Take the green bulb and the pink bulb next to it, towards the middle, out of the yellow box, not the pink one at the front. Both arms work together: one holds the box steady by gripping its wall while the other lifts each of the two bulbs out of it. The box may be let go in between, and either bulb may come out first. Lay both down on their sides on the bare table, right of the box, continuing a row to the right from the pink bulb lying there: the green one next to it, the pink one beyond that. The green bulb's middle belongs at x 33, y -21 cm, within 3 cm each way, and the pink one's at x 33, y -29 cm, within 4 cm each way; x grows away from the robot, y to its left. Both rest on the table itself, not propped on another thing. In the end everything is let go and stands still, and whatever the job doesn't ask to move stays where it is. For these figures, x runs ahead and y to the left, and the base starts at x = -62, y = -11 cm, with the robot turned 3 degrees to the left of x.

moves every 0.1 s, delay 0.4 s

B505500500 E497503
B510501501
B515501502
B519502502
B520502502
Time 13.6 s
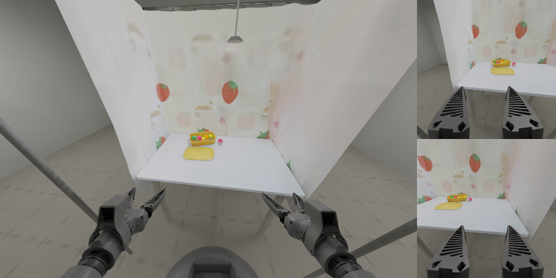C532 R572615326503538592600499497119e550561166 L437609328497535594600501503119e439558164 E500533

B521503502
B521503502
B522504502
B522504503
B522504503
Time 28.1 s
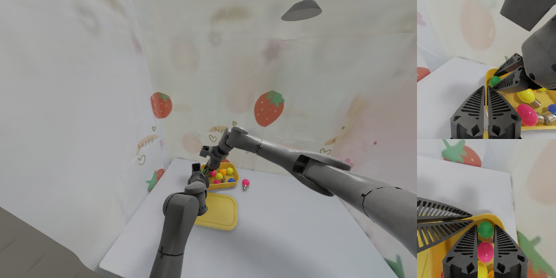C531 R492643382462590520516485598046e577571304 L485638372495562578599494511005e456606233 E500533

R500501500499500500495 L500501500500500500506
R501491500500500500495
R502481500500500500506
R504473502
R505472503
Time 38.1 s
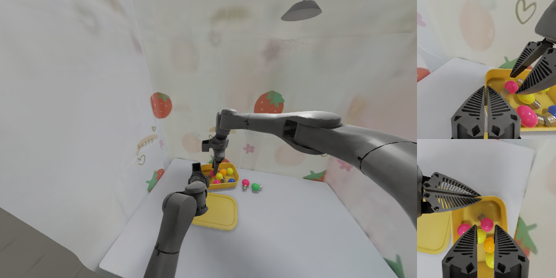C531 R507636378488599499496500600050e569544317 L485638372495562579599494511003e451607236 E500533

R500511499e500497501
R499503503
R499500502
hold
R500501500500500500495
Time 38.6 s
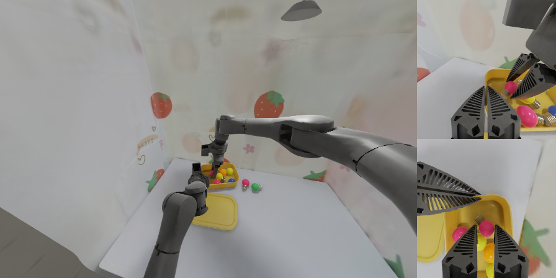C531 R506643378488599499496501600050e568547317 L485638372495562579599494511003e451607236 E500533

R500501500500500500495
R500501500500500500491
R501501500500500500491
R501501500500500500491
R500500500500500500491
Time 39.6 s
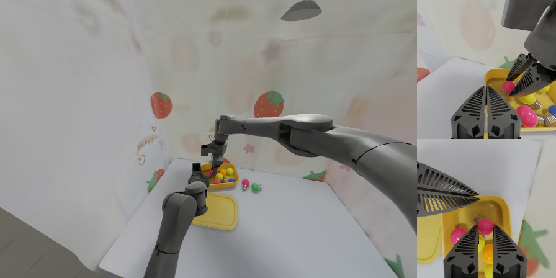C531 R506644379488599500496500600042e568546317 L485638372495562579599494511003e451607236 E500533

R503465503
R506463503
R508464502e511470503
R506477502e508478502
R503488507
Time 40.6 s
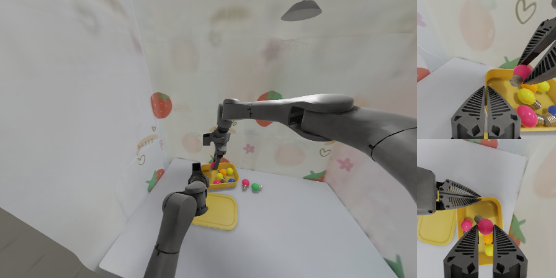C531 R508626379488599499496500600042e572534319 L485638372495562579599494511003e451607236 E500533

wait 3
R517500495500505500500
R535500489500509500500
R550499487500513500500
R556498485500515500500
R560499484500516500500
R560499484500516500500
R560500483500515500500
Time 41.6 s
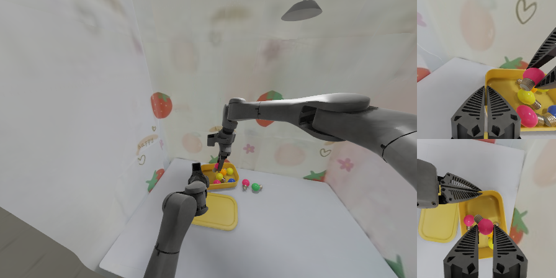C531 R517626376488599500504500600042e581533316 L485638372495562579599494511003e451607236 E500533

R560502482499515500500
R559502482499516500500
R559502482500516500500
R559503481499516500500 L500499500500500500527
R559503480499516500500e529497465 L500499500500500500528
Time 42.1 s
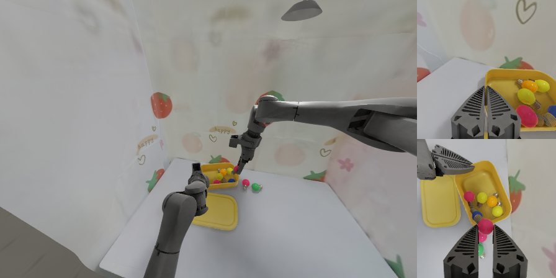C531 R545624368488599504529499596042e604533305 L485638372495562579599494511003e451607236 E500533

R559504481500515499500e526497464 L500500500500500500516
R559502485501515499500
R549514487500513500500 L500489496
R540526487499511500500 L501479493
R523535490499506500500 L503473491
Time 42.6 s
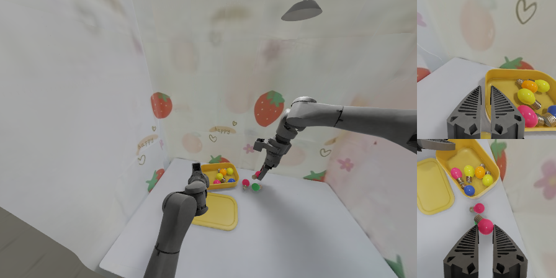C531 R573625359489599507554500584042e619535289 L485638372495562579599494511028e452607236 E500533

R511537494 L503470489
R503529496 L503471490
R501521496 L503473491
R499514497 L503484495
R499511498 L503494499
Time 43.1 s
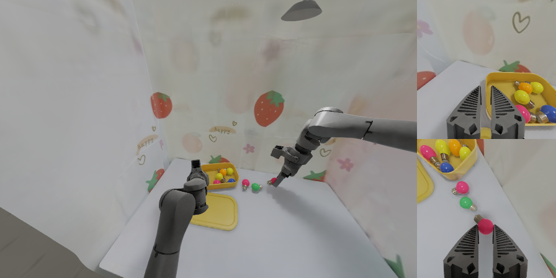C531 R593635355491599509568499574042e626537277 L484630370494562578599495511028e455606236 E500533

R499508498499500500514 L502499500
R499507498499501500513 L502500499
R499505498500500500508e500495500 L502500499
R500503498e501494499 L502500499
R500482505
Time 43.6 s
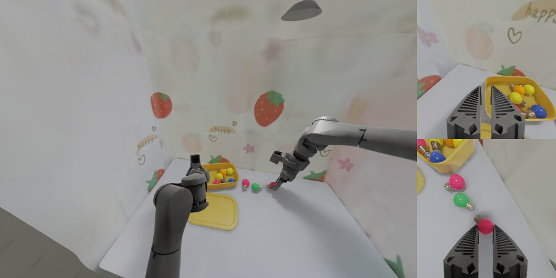C531 R593642354491599509568499573044e626540277 L484622367495562579599494511028e459606237 E500533

R501472503
R503462499
R503456499
R503456500
R503458500
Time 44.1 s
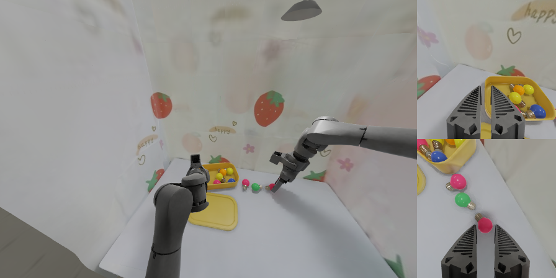C531 R593641353491599509568500573053e626538276 L485622367495562579599494511028e459606237 E500533

R502476500
R501491501
hold
R501501498
R501501498
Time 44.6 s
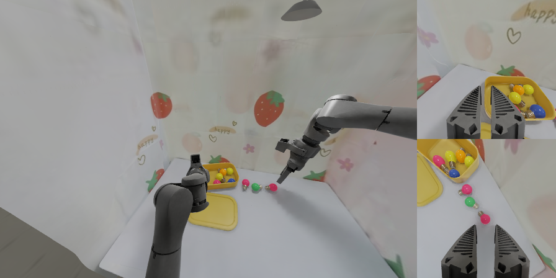C531 R594621353491599509568499573053e627532275 L485621367495562579599494511028e459606237 E500533

R501501499
hold
hold
hold
hold
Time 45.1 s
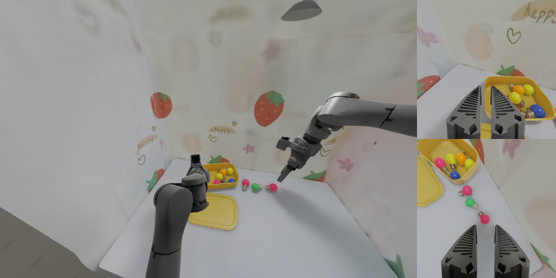C531 R594620353491599509568499573053e628531275 L485621367495562579599494511028e459606237 E500533

hold
hold
hold
hold
hold
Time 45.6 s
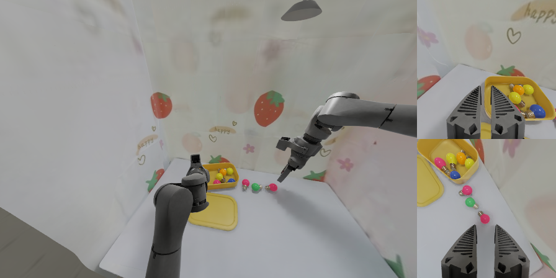C531 R594620353491599509568499573053e628531275 L485621367495562579599494511028e459606237 E500533

hold
hold
hold
hold
hold
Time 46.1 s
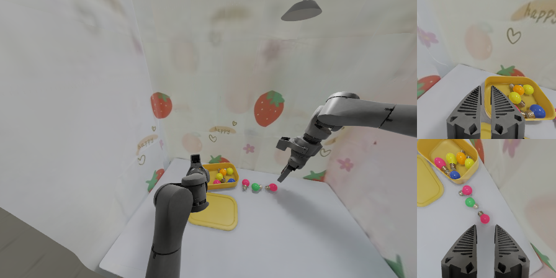C531 R594620353491599509568499573053e628531275 L485621367495562579599494511028e459606237 E500533

done
